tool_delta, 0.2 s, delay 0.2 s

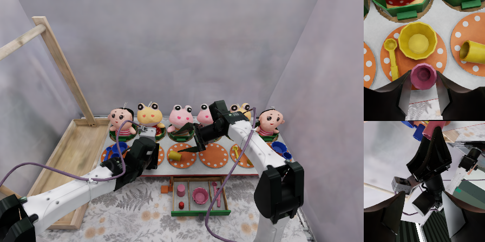R 5 543 423, -86 50 -2, 30 49 -81, 61. L -115 649 423, 12 58 81, 99 -1 -15, 38. Camera 810, 2 71 70, 100 -3 0

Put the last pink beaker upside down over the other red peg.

R500500500500500500499 L525502477499501496462
